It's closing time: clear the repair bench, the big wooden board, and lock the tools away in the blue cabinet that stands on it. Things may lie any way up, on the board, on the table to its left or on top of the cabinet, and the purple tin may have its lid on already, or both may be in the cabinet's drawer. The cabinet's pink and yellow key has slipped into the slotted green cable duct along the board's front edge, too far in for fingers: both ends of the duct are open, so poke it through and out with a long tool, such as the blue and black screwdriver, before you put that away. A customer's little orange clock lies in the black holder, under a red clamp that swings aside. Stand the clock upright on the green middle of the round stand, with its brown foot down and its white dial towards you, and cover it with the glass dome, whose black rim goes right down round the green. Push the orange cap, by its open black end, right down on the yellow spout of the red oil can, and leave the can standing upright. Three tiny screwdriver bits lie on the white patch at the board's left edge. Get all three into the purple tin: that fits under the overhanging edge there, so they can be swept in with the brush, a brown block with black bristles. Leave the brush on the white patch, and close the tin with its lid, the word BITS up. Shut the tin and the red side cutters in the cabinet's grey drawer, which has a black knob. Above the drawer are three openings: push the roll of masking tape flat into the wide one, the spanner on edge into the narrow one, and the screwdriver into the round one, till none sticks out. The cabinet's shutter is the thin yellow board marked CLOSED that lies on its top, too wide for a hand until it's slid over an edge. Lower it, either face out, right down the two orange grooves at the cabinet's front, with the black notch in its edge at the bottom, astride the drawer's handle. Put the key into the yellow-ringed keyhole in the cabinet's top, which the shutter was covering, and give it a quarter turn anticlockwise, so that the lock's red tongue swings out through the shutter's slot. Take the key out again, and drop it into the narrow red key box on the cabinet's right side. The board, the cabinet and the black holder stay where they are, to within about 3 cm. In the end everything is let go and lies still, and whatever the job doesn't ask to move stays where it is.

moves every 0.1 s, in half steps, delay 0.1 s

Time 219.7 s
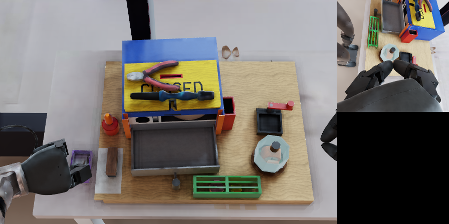C563 R563673324438574525502469595000e578649251 L446710327512592536599490494002e427656278

L543400483510500495500
L559400484510500495500
L567400488510500495500
L578408495510500497500
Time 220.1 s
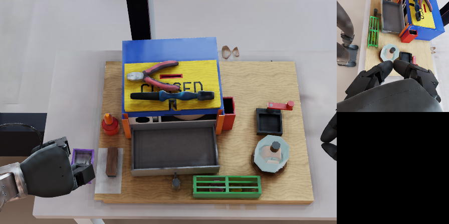C563 R563673324438574525502469595000e578649251 L451696322510592538600492495002e422644271

L582416501510500499500
L589440515510500499500
L588458527510498499500
L564472528508496500500
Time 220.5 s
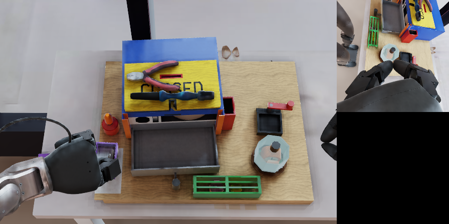C563 R563673324438574525502469595000e578649251 L464686321507592539600494494002e422640270

L552488539510496499500
L549506549510496499500
L541504548512496499500
L525516553512494501500
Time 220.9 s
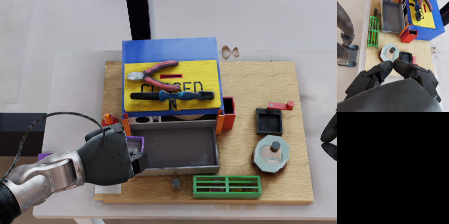C563 R563673324438574525502469595000e578649251 L475689325507592539600495495002e425646277

L525524553512496501500
L523522551512498499500
L510520537510498499500
L504520528510496497500
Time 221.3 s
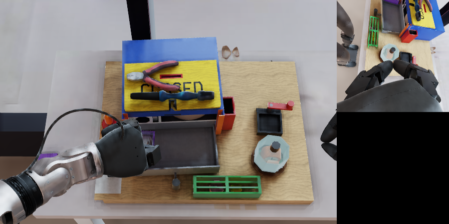C563 R563673324438574525502469595000e578649251 L479697332503592540600498496002e430653283

L505512522510498497500e512526503
L503506520510498497500
L505498520510500495500
L505494522512500495500
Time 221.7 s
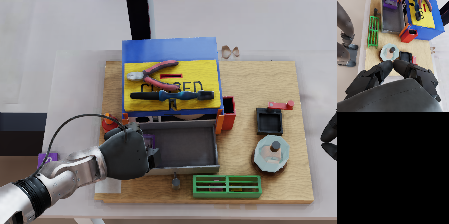C563 R563673324438574525502469595000e578649251 L479703332502592539600499497002e432656284

L505494520510500495500
L505492518510500495500
L507494516510500495500
L507496514510500495500
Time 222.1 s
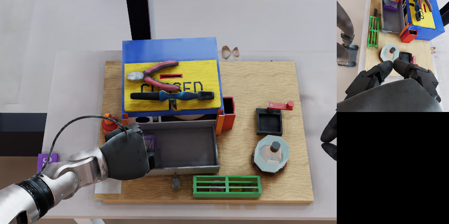C563 R563673324438574525502469595000e578649251 L479706333502591540600499497002e433658284

L507496516510500495500
L507496510506500496500
L508494506
L508494502
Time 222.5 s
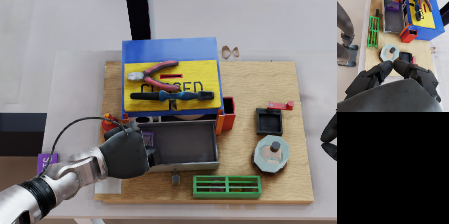C563 R563673324438574525502469595000e578649251 L479706335503590544600498498002e434659284

L508494502
L508494502
L508494502
L508496502
L508494502
L504498502500502498514
L500500500500500500511
L500500500500500500508
L500498502500500500506
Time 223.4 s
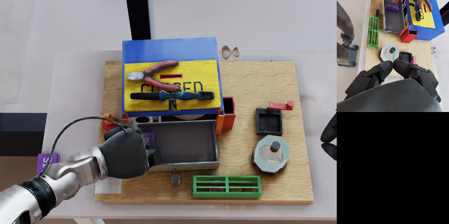C563 R563673324438574525502469595000e578649251 L479706335503590543600497498004e433659284

L500476494500500500505
L501456486502500500505
L481446479500500496505
L457444483502498494505
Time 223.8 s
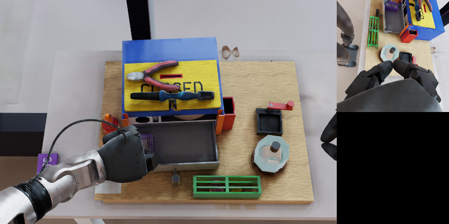C563 R563673324438574525502469595000e578649251 L477704331500591541600500498005e431657282

L455454489500498496505
L457472485500500494505
L447484485500498494505
L431490484500496496505
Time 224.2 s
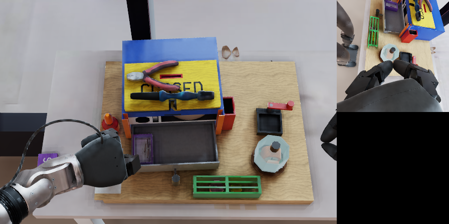C563 R563673324438574525502469595000e578649251 L467701327500593538600501499005e426651277

L456486495502498496505
L460492496500498496520
L454496495500496496520
L442500493500494498535
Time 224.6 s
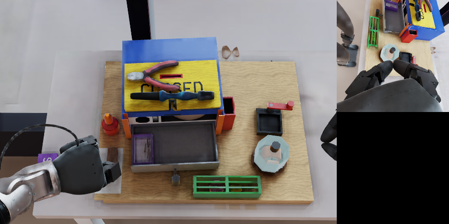C563 R563673324438574525502469595000e578649251 L459701324500594535600500500011e423649273

L446500493500494498531
L439504492500496500531
L431508488500496500523
L437506492500496502517
